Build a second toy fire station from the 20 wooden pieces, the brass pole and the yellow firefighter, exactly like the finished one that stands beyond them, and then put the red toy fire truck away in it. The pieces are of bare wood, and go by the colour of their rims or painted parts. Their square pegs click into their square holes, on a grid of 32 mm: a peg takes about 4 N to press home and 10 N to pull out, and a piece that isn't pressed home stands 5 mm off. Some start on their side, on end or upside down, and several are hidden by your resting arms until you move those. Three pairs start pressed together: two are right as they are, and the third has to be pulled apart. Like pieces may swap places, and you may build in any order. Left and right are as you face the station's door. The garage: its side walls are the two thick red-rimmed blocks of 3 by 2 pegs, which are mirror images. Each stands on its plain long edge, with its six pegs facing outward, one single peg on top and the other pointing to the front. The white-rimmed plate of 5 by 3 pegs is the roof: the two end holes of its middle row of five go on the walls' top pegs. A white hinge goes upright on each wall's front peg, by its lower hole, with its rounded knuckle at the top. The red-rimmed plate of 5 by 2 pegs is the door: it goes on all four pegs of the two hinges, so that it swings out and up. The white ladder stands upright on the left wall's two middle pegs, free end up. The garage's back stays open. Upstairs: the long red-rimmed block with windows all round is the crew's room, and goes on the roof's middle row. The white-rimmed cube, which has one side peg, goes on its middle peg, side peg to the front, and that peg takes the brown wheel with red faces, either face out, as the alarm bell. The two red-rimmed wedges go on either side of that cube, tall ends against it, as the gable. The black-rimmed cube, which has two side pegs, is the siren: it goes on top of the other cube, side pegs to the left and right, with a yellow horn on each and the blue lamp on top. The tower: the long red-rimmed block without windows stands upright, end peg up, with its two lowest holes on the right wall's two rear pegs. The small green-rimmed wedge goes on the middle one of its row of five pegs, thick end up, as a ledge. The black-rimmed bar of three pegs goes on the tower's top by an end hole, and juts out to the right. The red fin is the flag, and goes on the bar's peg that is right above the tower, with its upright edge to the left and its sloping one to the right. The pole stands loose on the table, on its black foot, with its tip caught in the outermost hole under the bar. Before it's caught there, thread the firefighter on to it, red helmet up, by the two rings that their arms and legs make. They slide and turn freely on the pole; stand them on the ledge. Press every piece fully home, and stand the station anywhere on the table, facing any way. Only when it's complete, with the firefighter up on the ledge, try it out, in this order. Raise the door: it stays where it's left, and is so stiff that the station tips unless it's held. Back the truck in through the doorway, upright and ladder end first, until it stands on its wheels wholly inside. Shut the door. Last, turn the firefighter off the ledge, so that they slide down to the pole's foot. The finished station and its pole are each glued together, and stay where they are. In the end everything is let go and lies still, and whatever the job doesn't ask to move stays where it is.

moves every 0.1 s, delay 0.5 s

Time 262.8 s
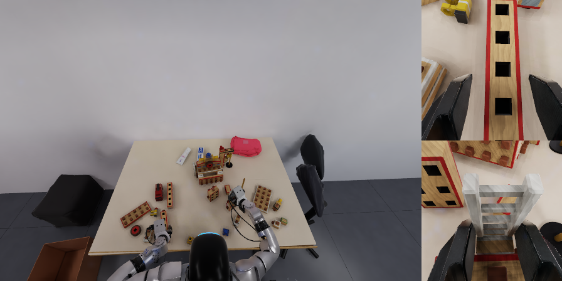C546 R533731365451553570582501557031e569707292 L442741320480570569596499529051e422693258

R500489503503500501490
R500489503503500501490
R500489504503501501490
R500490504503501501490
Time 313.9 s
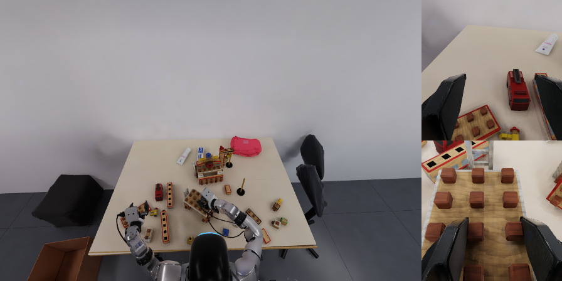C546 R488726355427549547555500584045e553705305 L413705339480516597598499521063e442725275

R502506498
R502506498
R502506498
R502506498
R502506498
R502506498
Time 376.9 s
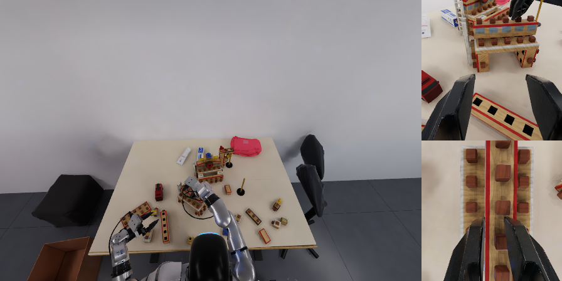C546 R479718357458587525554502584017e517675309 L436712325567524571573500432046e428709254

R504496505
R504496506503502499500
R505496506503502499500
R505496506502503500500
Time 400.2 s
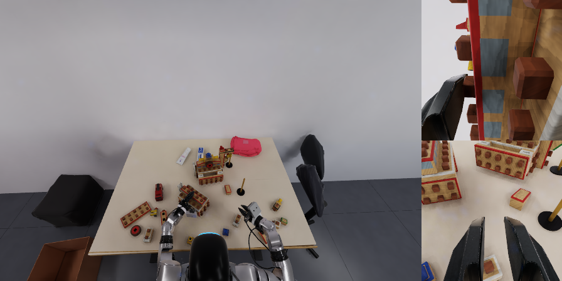C546 R543718340437534569574502567017e576710265 L481727361557497582502600502059e453730281

L507492495503502499490
L503495497502502499490
L500498499501501500490
L500500499
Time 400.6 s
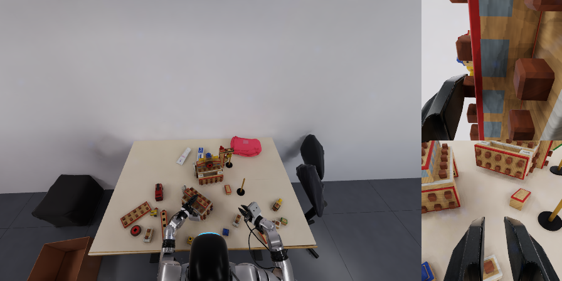C546 R543718340437534569574502567017e576710265 L486727357560497580502600502059e455731277

L500502499500501501490
L499505499499501502490
L500505499
L500504499
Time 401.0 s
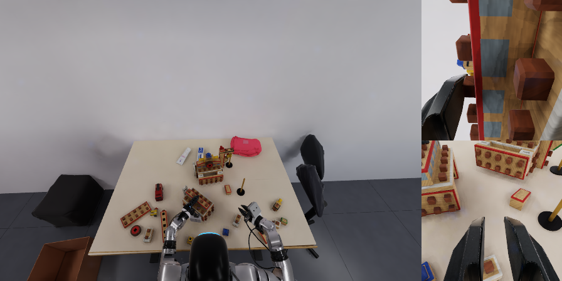C546 R543718340437534569574502567017e576710265 L488727356560497580502600502059e456732276

L499504499
L499504499
L499503499
L499503499
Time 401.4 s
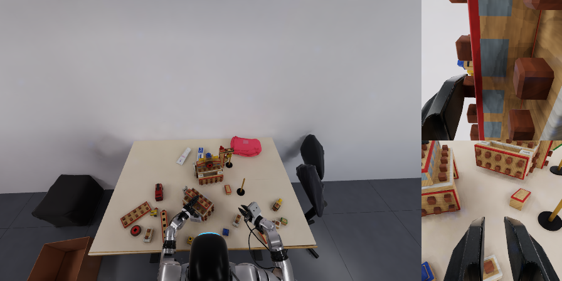C546 R543718340437534569574502567017e576710265 L488727356561497580502600502059e456732277

L499504499
L499504499
L499504499
L499503499
L499503499
L499504499
L499504499
L499501500499500501523
L500499500500500500523
L495499494500500500520
L491497489
L485495481
L483493479503500498500
L486493482503501498500
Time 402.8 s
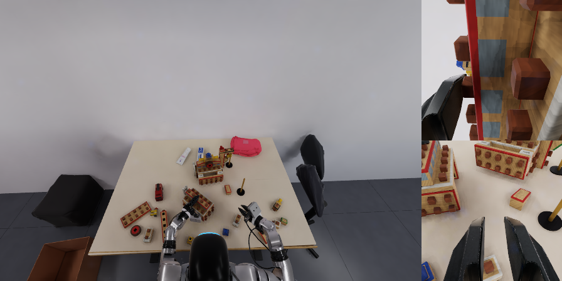C546 R543718340437534569574502567017e576710265 L488728356561498579501600501070e455732276

L488491486503501498500
L489491488503500498500
L490493488
L492493490
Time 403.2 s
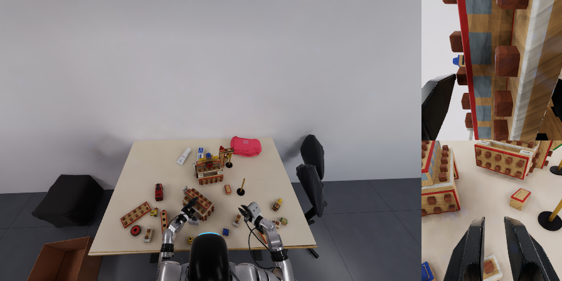C546 R543718340437534569574502567017e576710265 L485730352560501580500600500081e454732273

L493493492
L493494493
L493494493
L493494493
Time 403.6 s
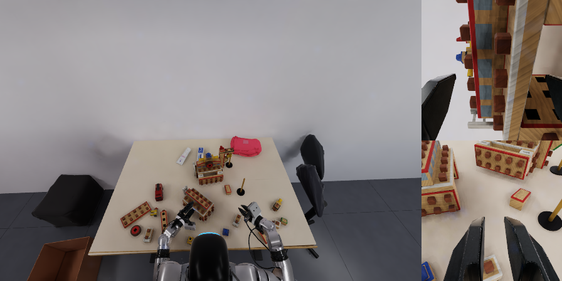C546 R543718340437534569574502567017e576710265 L481729347561500579500600500081e451732268

L494494493
L495495496
L497495498
L497495499
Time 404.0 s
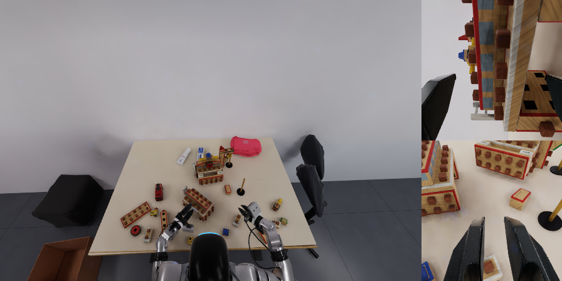C546 R543718340437534569574502567017e576710265 L479729344560499580500600501081e450731265

L497495499
L498495499
L498496499
L498496499
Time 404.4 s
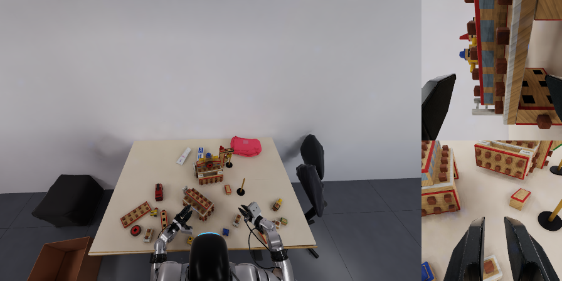C546 R543718340437534569574502567017e576710265 L478729342561499580500600501081e449731263

L498496499
L498496499
L498496499
L498496499
L499498499
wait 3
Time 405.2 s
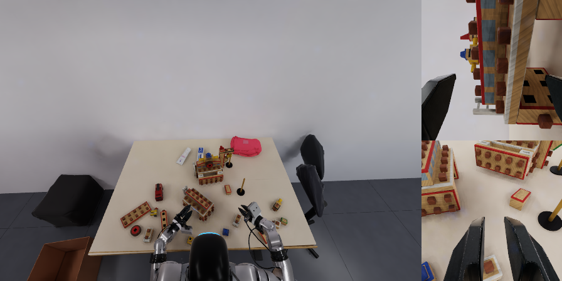C546 R543718340437534569574502567017e576710265 L477729342561498580501600502081e449731263

L487495500500500505500
L475491499500500510500
L469493498500500517494
L470497496500500519494
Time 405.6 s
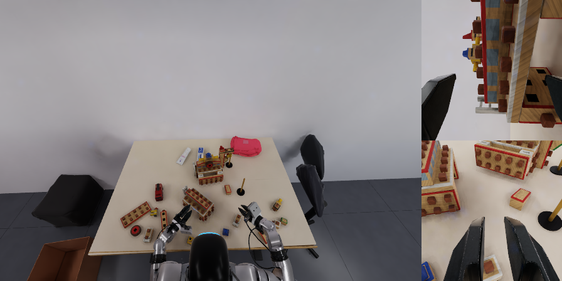C546 R543718340437534569574502567017e576710265 L477728342560497580501600503081e449731263

L473502495500501521492
L474504493500501522495
L475506492499501523492
L474507491499501523494
L474507491498502523492
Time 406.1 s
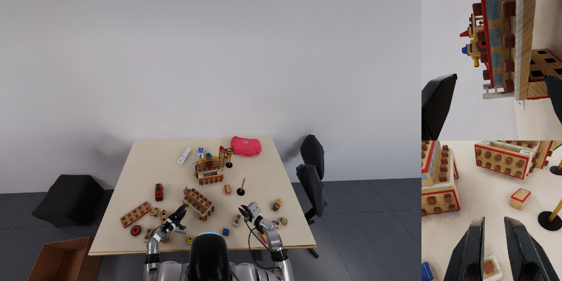C546 R543718340437534569574502567017e576710265 L469726341561506579487599503078e442727262

L473506490498502523495
L474505489497502523493
L473505488497502523495
L472503489497502523500
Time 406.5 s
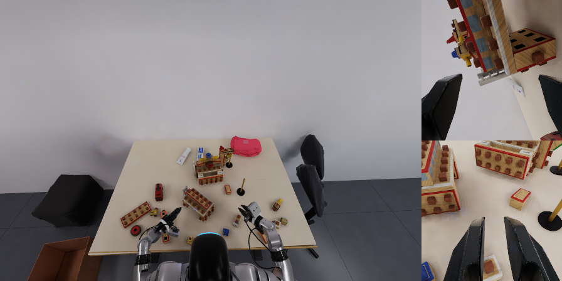C546 R543718340437534569574502567017e576710265 L461727338559522577462592502068e435721261

L471503488496502523500
L470501488496503523500
L470500487496503523500
L469499487495502523500
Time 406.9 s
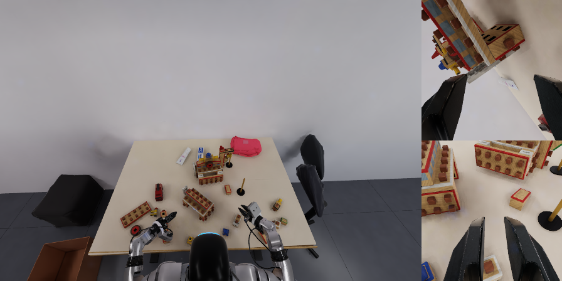C546 R543718340437534569574502567017e576710265 L454730333554541573439579501059e430714258

L468498487495502523500
L467497487495502523500
L466497486495502523500
L467497485495503523500
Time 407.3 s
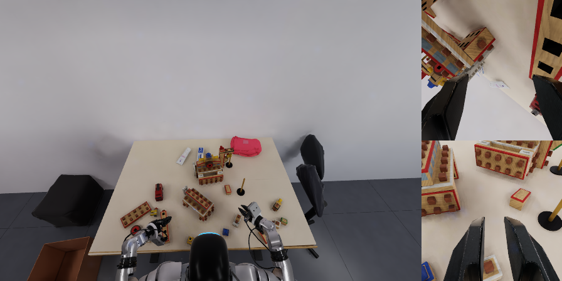C546 R543718340437534569574502567017e576710265 L446732328545558567420560501058e426707256

L466497484495503524500
L468501485495502522500
L472503487496501519500
L476504490498500515500
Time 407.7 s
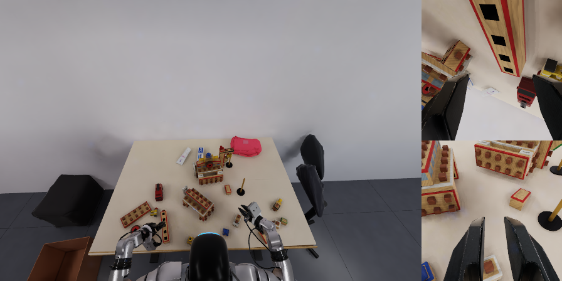C546 R543718340437534569574502567017e576710265 L439732323534572561409542501058e424700255

L481501494499499511500
L485503497500499507500
L488505499501498505500
L488507498501498505500e501492494
